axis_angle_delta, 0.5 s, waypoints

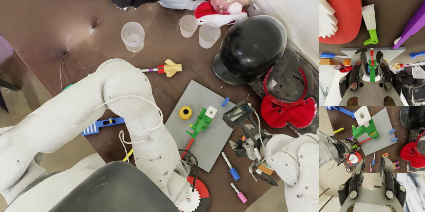R 417 -94 235, -6 43 -90, 97 -20 -16, 42. L 287 -22 32, 36 7 -93, -20 98 0, 24. Camera 203 -3 1264, 13 12 -98, 69 -72 0

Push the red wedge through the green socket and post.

right position: 0.0 0.0 0.0; rotation: -0.39 -0.46 -0.80 0.1; gripper: 4.2
left position: 0.1 0.1 -0.3; rotation: 0.17 0.28 0.95 0.3; gripper: 0.0
